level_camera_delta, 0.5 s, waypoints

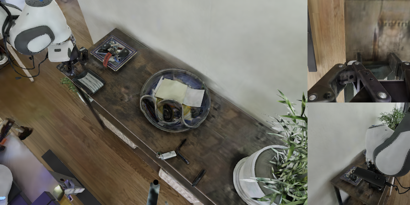R -320 709 513, 0 100 0, 66 0 76, 48. Camera 728, 0 89 45, 100 -1 0

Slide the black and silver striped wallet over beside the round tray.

R570495455499476500499
